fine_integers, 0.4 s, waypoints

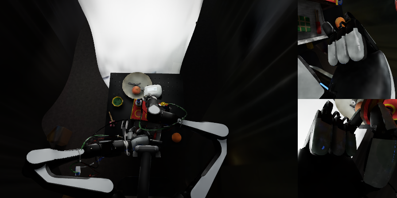R 449 1 152, 3 42 -91, -99 13 3, 11, tips 41 89 66, 43 56 73, 23 76 1, 39 72 -12, 53 71 -25. L 289 49 135, 42 -5 -91, -13 -99 0, 53, tips 32 -112 77, 35 -36 86, 15 -76 10, 30 -76 -4, 44 -76 -15. Camera 64 6 1184, 37 0 -93, 3 -100 1
44928,98,15220,-18380,21148,4329,1087,4065,8906,6603,4298,5604,7342,2309,7576,52,3883,7223,-1177,5320,7113,-2490,28939,4852,13515,30347,-1908,6758,5281,3215,-11167,7742,3549,-3625,8628,1481,-7639,989,3044,-7618,-384,4392,-7637,-1478

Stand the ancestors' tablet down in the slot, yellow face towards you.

44963,75,13819,-18455,21203,4355,0,4066,8909,6602,4298,5601,7343,2309,7576,52,3883,7223,-1176,5320,7113,-2491,28942,4857,13511,30342,-1905,6769,5884,3227,-11085,7735,3549,-3628,8627,1480,-7638,987,3044,-7618,-385,4391,-7637,-1478
